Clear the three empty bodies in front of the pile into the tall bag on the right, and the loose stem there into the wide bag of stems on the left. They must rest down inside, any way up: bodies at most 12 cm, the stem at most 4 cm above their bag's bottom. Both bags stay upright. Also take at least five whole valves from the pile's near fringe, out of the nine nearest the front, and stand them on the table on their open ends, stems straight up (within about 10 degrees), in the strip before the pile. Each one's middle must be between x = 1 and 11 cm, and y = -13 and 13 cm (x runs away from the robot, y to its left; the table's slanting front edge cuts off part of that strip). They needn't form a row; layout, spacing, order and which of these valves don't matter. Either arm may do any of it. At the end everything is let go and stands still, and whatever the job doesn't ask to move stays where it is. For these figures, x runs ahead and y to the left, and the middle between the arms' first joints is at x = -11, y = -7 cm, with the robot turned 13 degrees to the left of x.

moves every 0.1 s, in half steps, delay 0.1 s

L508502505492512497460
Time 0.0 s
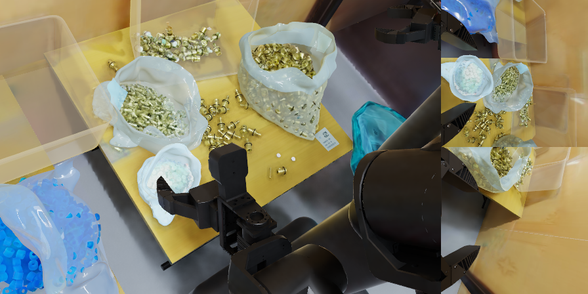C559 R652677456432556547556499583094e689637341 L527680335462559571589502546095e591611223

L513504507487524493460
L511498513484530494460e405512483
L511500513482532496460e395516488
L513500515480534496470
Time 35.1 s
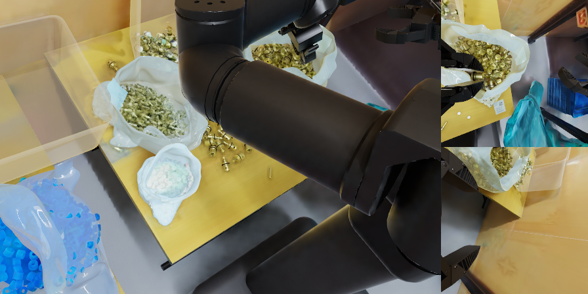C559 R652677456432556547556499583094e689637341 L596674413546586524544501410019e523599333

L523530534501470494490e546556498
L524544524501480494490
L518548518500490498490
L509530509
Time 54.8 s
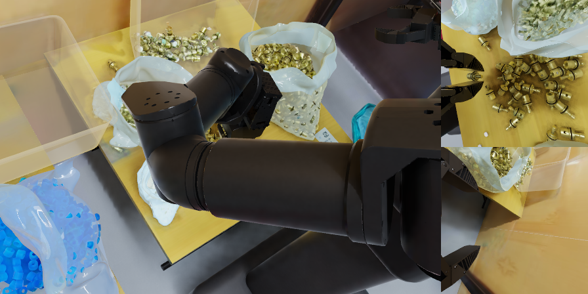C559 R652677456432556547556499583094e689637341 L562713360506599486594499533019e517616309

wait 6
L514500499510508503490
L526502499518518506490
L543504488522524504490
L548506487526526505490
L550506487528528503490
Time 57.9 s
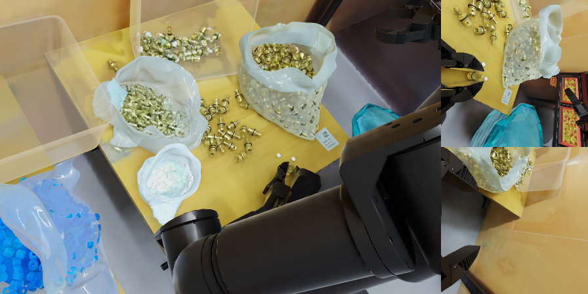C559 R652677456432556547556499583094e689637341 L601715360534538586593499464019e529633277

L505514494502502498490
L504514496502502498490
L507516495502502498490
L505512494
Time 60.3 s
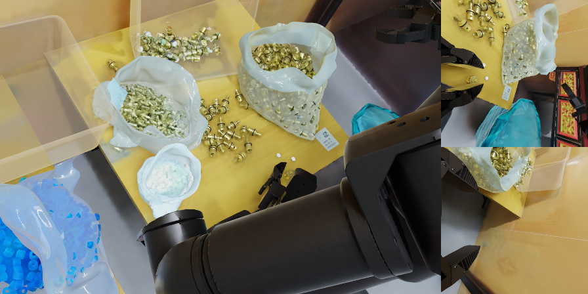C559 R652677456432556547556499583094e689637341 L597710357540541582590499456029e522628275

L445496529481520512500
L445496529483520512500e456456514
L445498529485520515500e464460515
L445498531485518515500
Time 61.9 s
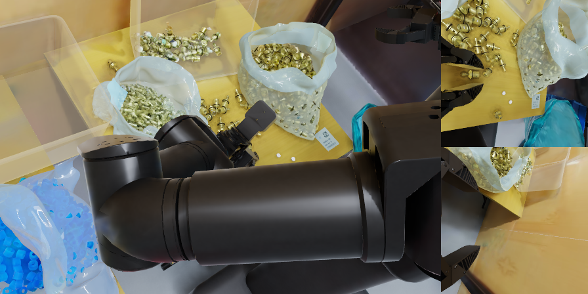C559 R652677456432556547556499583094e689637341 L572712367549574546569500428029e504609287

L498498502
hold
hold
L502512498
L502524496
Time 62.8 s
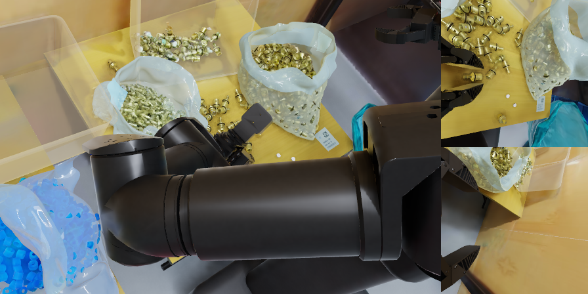C559 R652677456432556547556499583094e689637341 L571717367548574546569500427029e506611289

L502516498
L502510496
L504504498500500498478
L504502498500500500478
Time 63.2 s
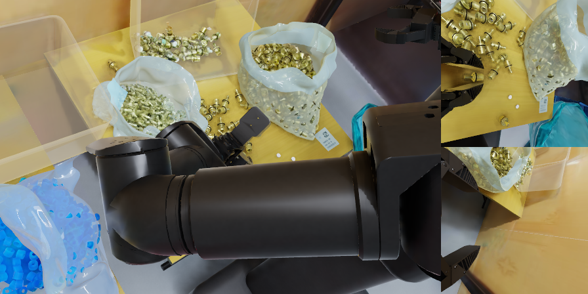C559 R652677456432556547556499583094e689637341 L571720367549574546569500427027e507612289

L502500498500500500485
L502500498500500500491
L502482498500500500491
L502464498500500500491
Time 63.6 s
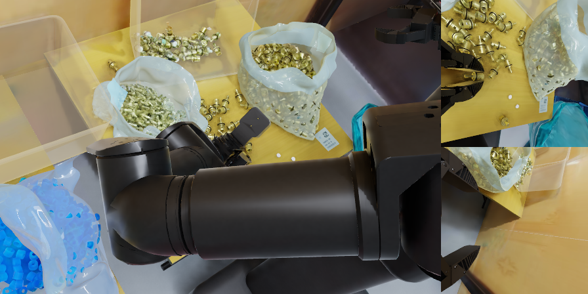C559 R652677456432556547556499583094e689637341 L571719367549574546569500427018e507612289

L498452504
L497452506
L497470506
L498488504e499500490
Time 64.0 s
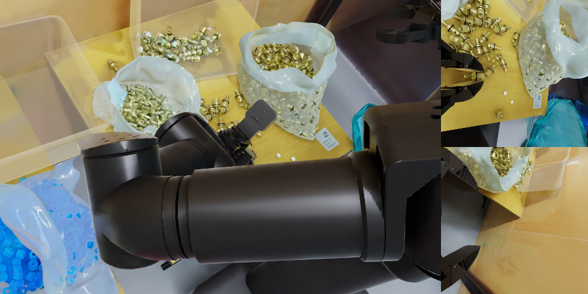C559 R652677456432556547556499583094e689637341 L572712366549574546569500427018e504608287

Le501504490
hold
hold
hold
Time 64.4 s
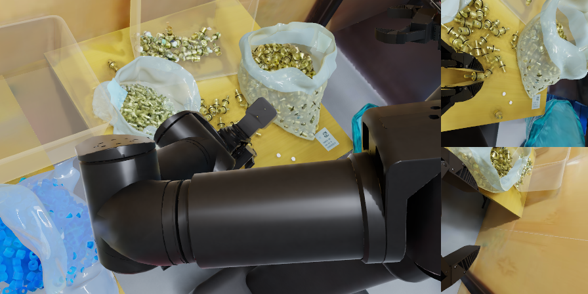C559 R652677456432556547556499583094e689637341 L571711367549574546569500427018e504608286

hold
L504502498496486504490
L509502495491474509490
L521500490487470509490
L525498492485468509490
L525500492485468507490
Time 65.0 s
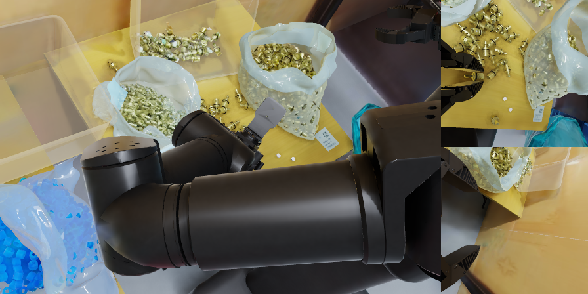C559 R652677456432556547556499583094e689637341 L571712365533581548582501443018e505610286

L525500494487468507490
L521502492485466507490
L523500492483466504490
L521502494484468502490
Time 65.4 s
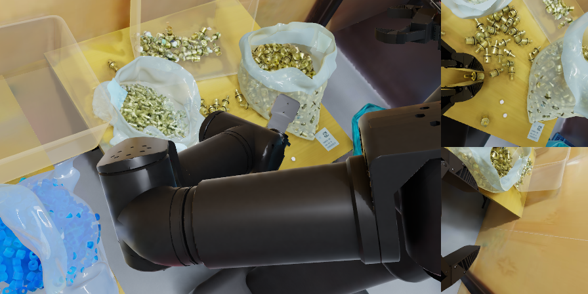C559 R652677456432556547556499583094e689637341 L575712364515588545594501466018e510616289

L521504494484468502490e542544504
L517506492480466504490e546544504
L521504490478466500490
L519504494478468500490
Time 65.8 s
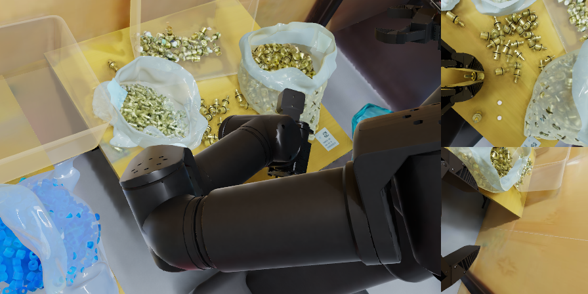C559 R652677456432556547556499583094e689637341 L578713361503594534599501490018e518624291

L517506494478468500490
L519506494476470498490
L517506492474470495490
L515504495474470495490
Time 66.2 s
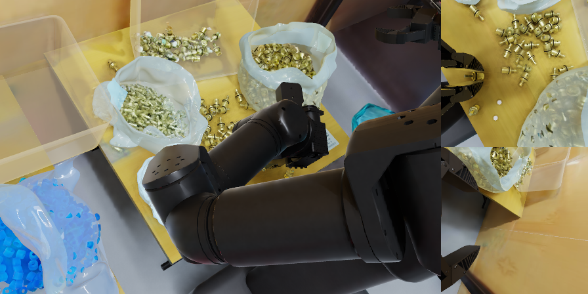C559 R652677456432556547556499583094e689637341 L582714359497599517599500512018e525629295

L515504493472472495490
L517504494473474493490
L515506493473474491490
L515506493471474489490
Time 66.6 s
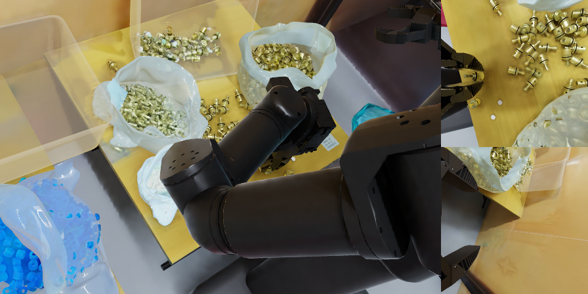C559 R652677456432556547556499583094e689637341 L585714357501600496595501531018e531631300

L515506493471474489490e506490537
L515504493471476487490e500484542
L506504497471480487490
L508504497473478485490
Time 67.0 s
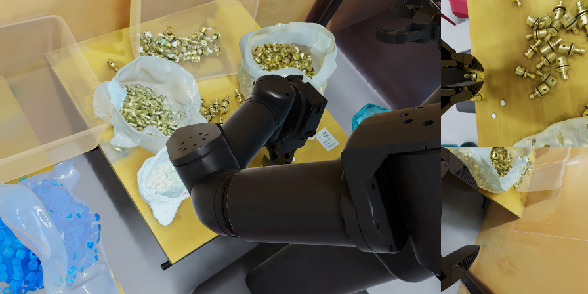C559 R652677456432556547556499583094e689637341 L589715355513596475588500547018e534630306

L511504495473478485490
L513504495471478483490e505484535
L515504495474478481490e502482538
L500510498479482488490
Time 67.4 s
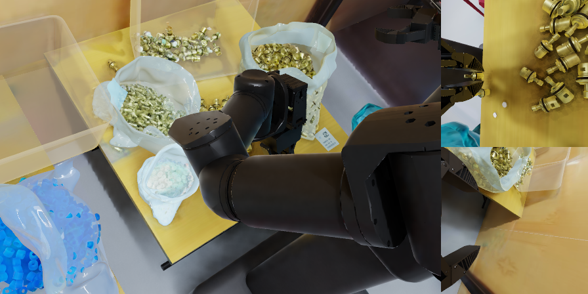C559 R652677456432556547556499583094e689637341 L593715353531586460579500561018e536629312

L502514496483486490490
L506512497487490491490
L506512499493492493490e508494519
L504514498496496496490e506494517
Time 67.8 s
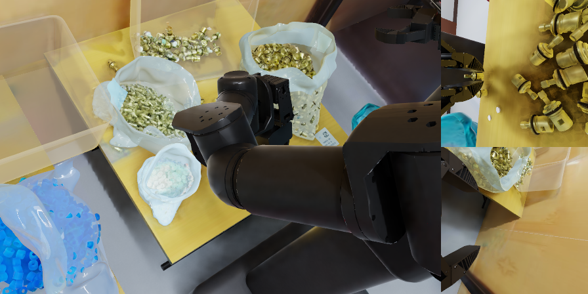C559 R652677456432556547556499583094e689637341 L594717352542578454573501568018e539628316

L496514500498500500490
L500508502
hold
hold
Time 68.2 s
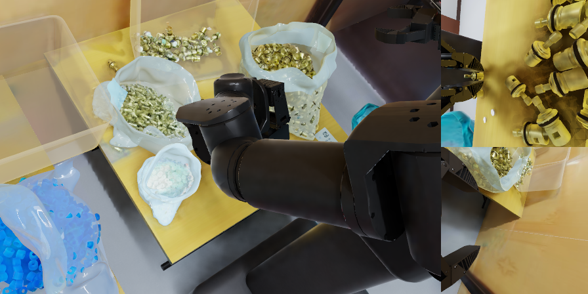C559 R652677456432556547556499583094e689637341 L594720352543577453572501569018e540628318

hold
L502500502500500500514
L500498502500500500512
L500498502500500500509
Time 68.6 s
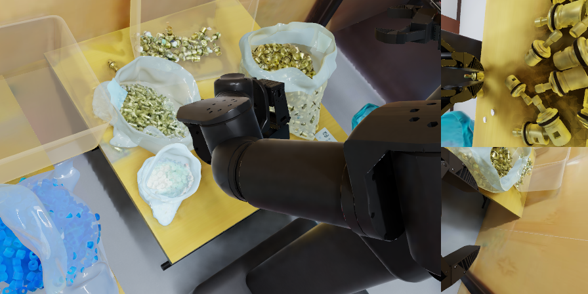C559 R652677456432556547556499583094e689637341 L594720352543577453572501569023e540628318

hold
L496478504
L491458507
L480454520508492501500
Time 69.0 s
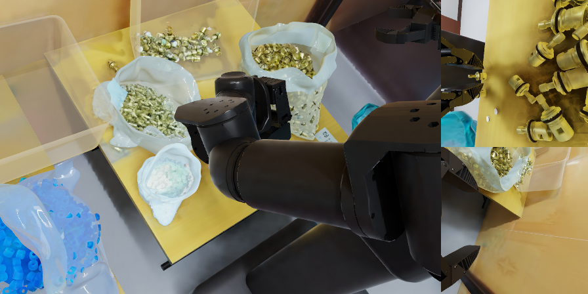C559 R652677456432556547556499583094e689637341 L594717352543577453573502569029e538627317

L471460527512486503500
L459478528517482508500
L457494532521480510500
L453502530521476510500e454486457
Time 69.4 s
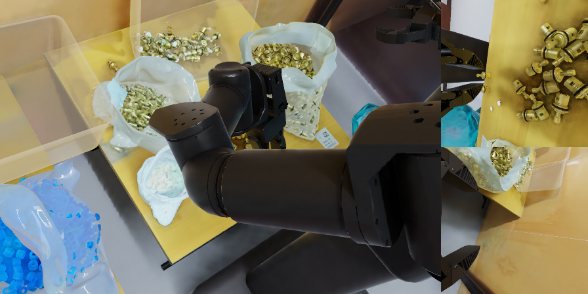C559 R652677456432556547556499583094e689637341 L587711358544583466565497576029e528625310

L457504526521476510500e460488458
L453504526519476514500
L457502526517476512500
L477502514511486507500
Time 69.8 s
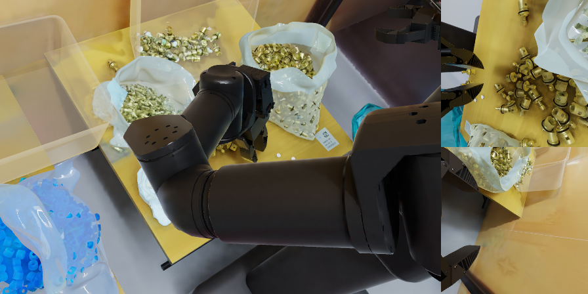C559 R652677456432556547556499583094e689637341 L577712365541590486550490586029e520623302

L479504510509488507500
L479502514509486507500
L475504512507486507500
L483502510508490505500
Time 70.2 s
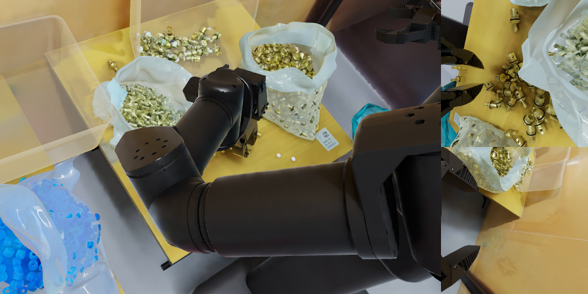C559 R652677456432556547556499583094e689637341 L572712368536593497542486590029e518623297

L487502507506492505500
L487504505504492504500
L489502505504492504500
L487502505504492504500
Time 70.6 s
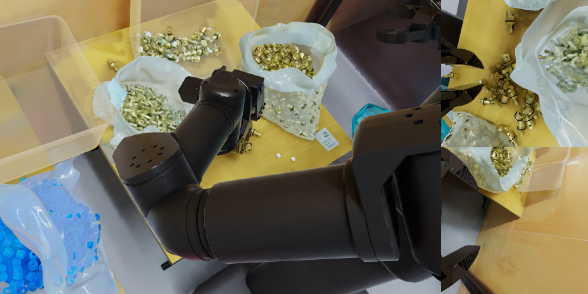C559 R652677456432556547556499583094e689637341 L569713370533594503537484591029e518623295

L487502507504492504500
L489502505504494504500
L496502502
hold
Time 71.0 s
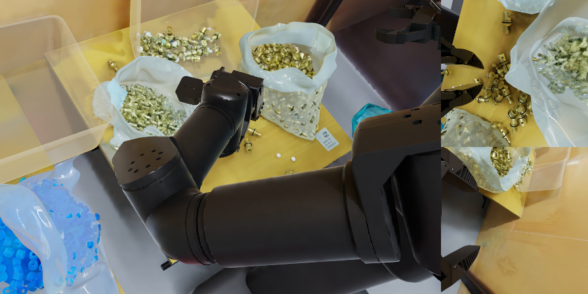C559 R652677456432556547556499583094e689637341 L566713372530595507534482593029e517623293

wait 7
L500512502500496500500
L500524504
L502526502500496500500
L504522502
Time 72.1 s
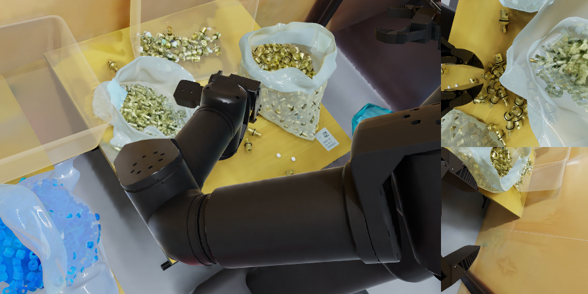C559 R652677456432556547556499583094e689637341 L566716372530595508531482593029e518624293

L504522500
L504522502
L504516500
L504510500
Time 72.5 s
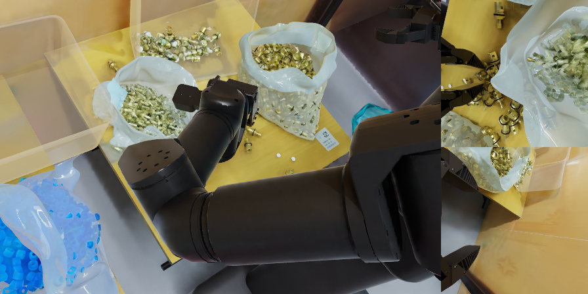C559 R652677456432556547556499583094e689637341 L566720373530595509530482594029e520625295

L504504498498502500479
L504502498500502500479
L504500500500500500485
L502500500500500500491
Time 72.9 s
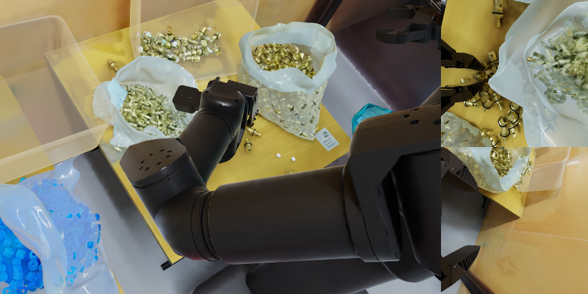C559 R652677456432556547556499583094e689637341 L566721373529595509530482594019e520625295

L502482496500500500491
L501462492500500498491
L499454494
L496454496
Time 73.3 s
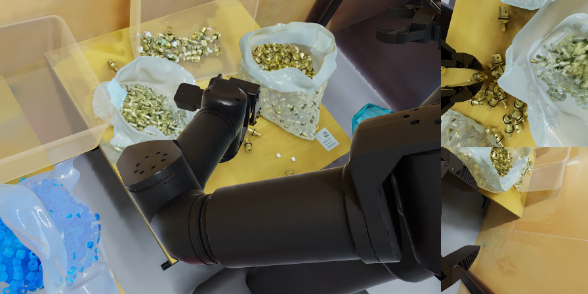C559 R652677456432556547556499583094e689637341 L566716372530595508530482594019e519624293

L500472500
L500490504e505504494
L498496502e506506497
hold
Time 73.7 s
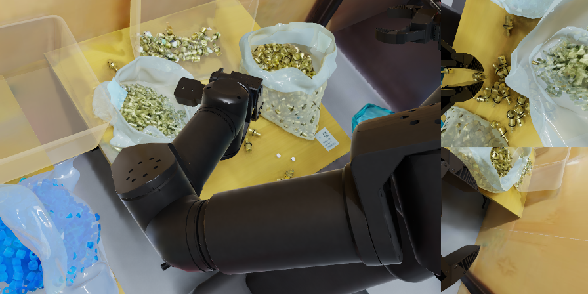C559 R652677456432556547556499583094e689637341 L566712371530595509530482594019e517624291

hold
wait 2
L505500494499514506490
L509502489501528510490
L513502487503534512490
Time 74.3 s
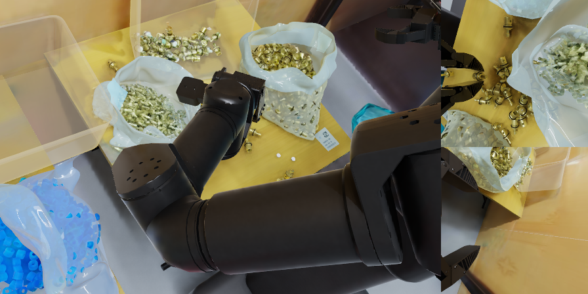C559 R652677456432556547556499583094e689637341 L567712370528596506537483591019e518624292

L510504483503536512490
L514504483505538513490
L512504485505538513490
L514502483505538511490
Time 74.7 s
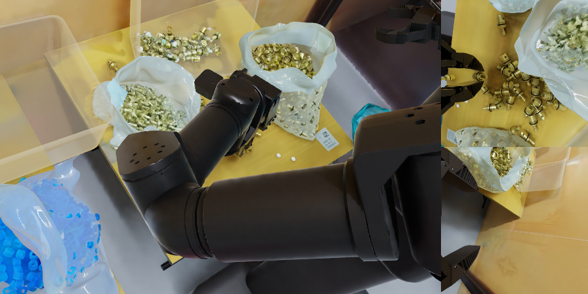C559 R652677456432556547556499583094e689637341 L569713366521598503562485577019e517622295

L513502485507536511490e501500506
L514502483511536513490e502502500
L518504482511536511490
L520504478513534511490
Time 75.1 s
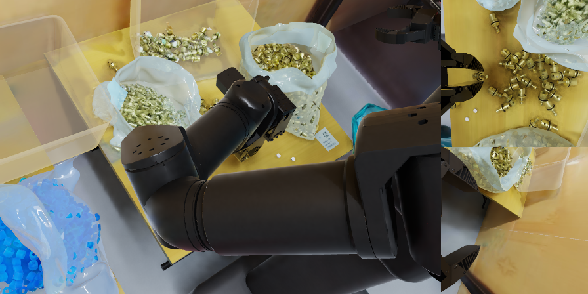C559 R652677456432556547556499583094e689637341 L572713363512599504581487557019e517622296

L514502483517532514490
L518502478519532512490
L516504477521530512490
L516504475523526510490
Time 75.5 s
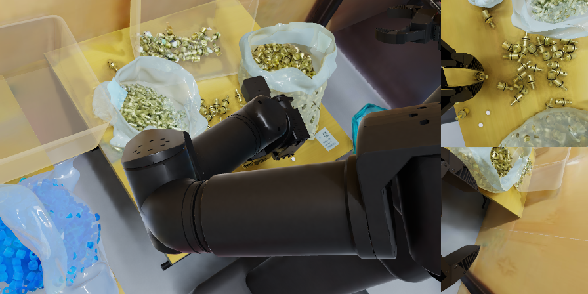C559 R652677456432556547556499583094e689637341 L575714360505599516593490534019e516622294

L521506474525524508490
L521506474529522509490
L521504472531520509490e503510444
L521506470531516507490e508512438
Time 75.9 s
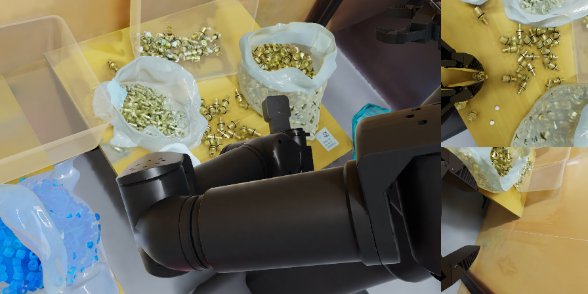C559 R652677456432556547556499583094e689637341 L577714357501593537599493515019e515622287

L521506470532514503490
L521508470532512503490
L519508472532510503490
L517510471532510503490
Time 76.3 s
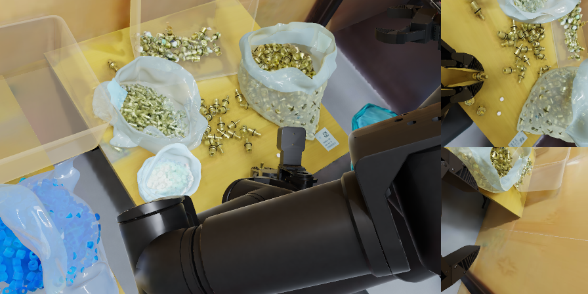C559 R652677456432556547556499583094e689637341 L581714354502579561600495503019e517624276

L513512471534510503490
L515512469534510501490
L515514469532512501490
L508512481518506500490
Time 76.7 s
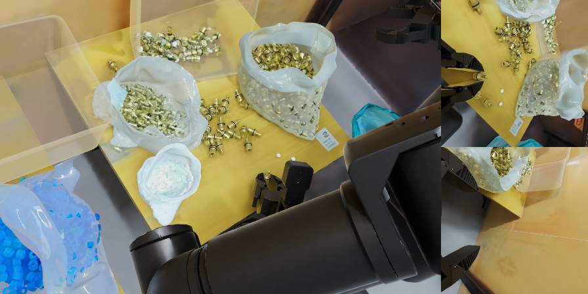C559 R652677456432556547556499583094e689637341 L584714350507560580600497493019e521626269

L504516484512504501490e524514480
L507510493516506500490e528516485
L505516486516504500490
L503510494510502501490
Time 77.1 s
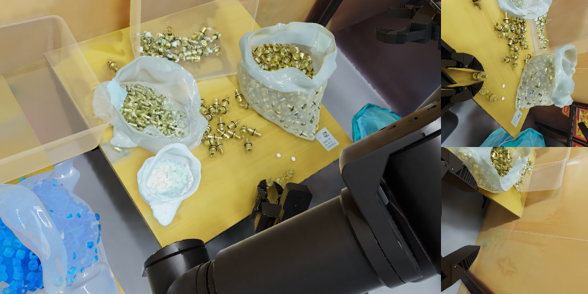C559 R652677456432556547556499583094e689637341 L586716348511549586599498489018e526629266

L503512494
L502510498502500498490
L502514498504502498490
L500510498
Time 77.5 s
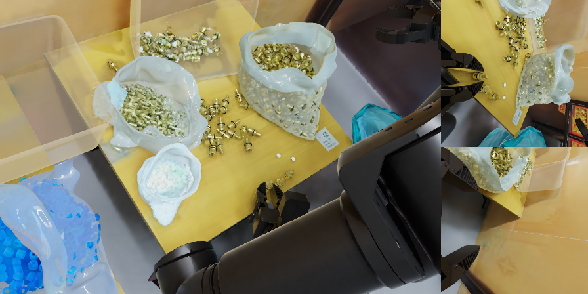C559 R652677456432556547556499583094e689637341 L586719347512546588599498488018e529631266

L498504500
hold
hold
L500500500500500500514
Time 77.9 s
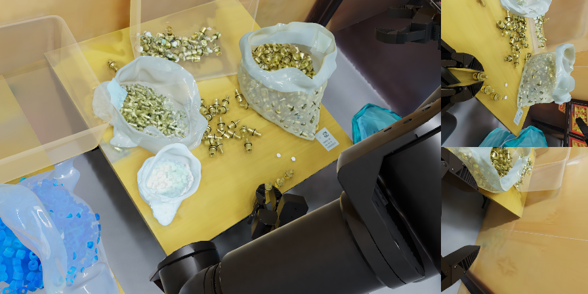C559 R652677456432556547556499583094e689637341 L586720347512546588599498487018e530632266

L500500500500500500512
L502498500500500500509
hold
L499478494
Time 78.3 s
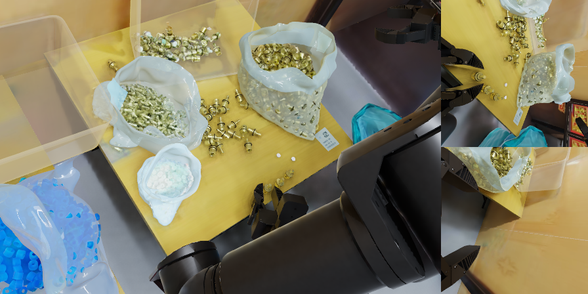C559 R652677456432556547556499583094e689637341 L586719347512546588599498487028e529631266

L497460488
L497454494494510503500
L498454504487522505500
L492468521483528506500
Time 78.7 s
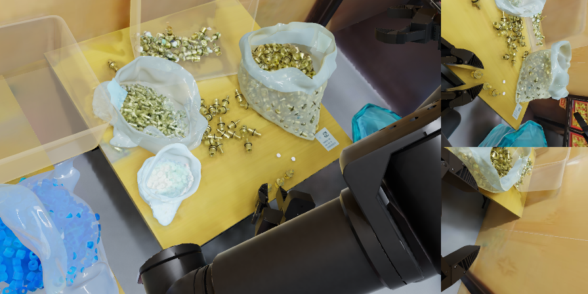C559 R652677456432556547556499583094e689637341 L587713344517550585598499481029e523626264

L493486529483530508500
L495492534483532510500
L493496531483532512500
L491494535485532513500e473476532
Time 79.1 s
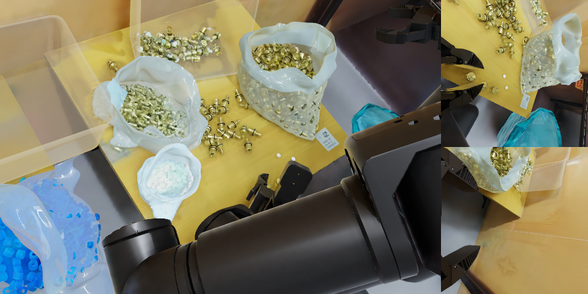C559 R652677456432556547556499583094e689637341 L586711348531563571591501459029e512618269

L491494533485532515500e479480534
L489494535486530517500
L494492538488530517500
L497494536488532517500
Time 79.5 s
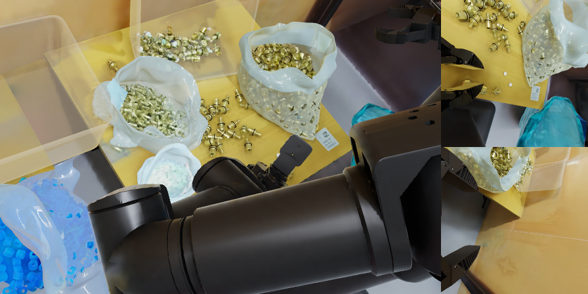C559 R652677456432556547556499583094e689637341 L585712353539575554579503438029e508614278

L495494536488532517500
L493496535490532519500
L493498533490532521500
L491500533492532523500
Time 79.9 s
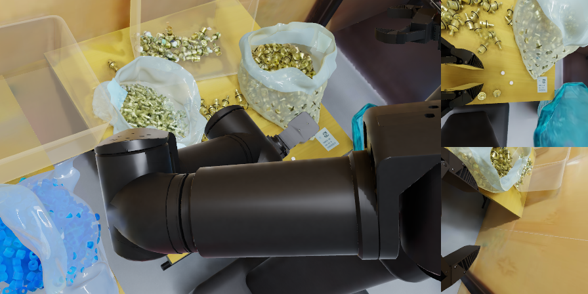C559 R652677456432556547556499583094e689637341 L585712359540584536561505421029e507612292

L491500533494532523500
L491500531494532523500
L491500533496532524500
L489500533498532524500e525482569
